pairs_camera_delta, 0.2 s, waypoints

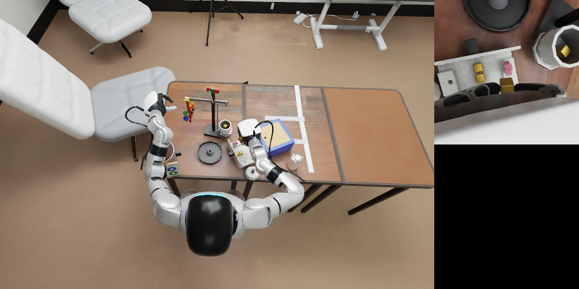R 114 -27 1130, -25 34 90, -20 -93 30, 17, tips -19 120 167, -20 148 171, -20 111 95, -39 113 88, -57 125 83. L -195 -180 1062, 62 -8 78, -55 -76 36, 21, tips 5 118 168, 5 151 171, 13 112 98, 34 115 95, 53 125 92. Camera 1067, 0 -49 -87

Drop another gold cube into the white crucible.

R: position x=-11 y=-28 z=-10 rotation rx=-0.6 ry=-7.3 rz=+9.4 grip=-17 thumb thumb_x=+0 thumb_y=+0 thumb_z=+0 index index_x=+0 index_y=+1 index_z=+0 little little_x=+0 little_y=+0 little_z=+0 | L: position x=+0 y=+0 z=+0 rotation rx=+0.0 ry=+0.0 rz=+0.1 grip=+5 thumb thumb_x=+0 thumb_y=+0 thumb_z=+0 index index_x=+0 index_y=+0 index_z=+0
